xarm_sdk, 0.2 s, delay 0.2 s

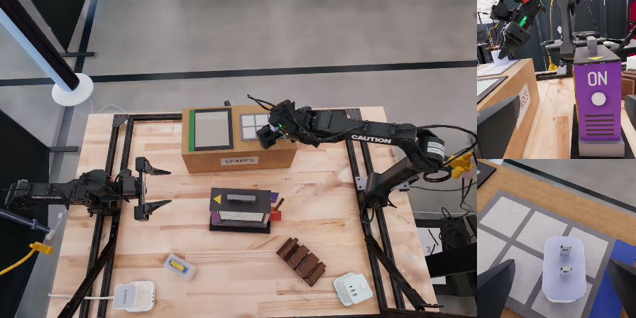R 210 -122 199, 61 34 -71, 48 -88 0, 72. L 7 218 192, 5 -100 1, -99 -5 -12, 80. Camera -291 9 1034, 41 -1 -91, -3 -100 -1
right.set_servo_cartesian([210.3, -122.1, 198.8, -179.9, -44.4, 28.6])
right.set_gripper_position(765)
left.set_servo_cartesian([6.7, 217.9, 192.0, -85.1, -82.9, 178.0])
left.set_gripper_position(850)

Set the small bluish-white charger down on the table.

right.set_servo_cartesian([211.7, -121.3, 196.5, -179.6, -44.5, 28.3])
right.set_gripper_position(328)
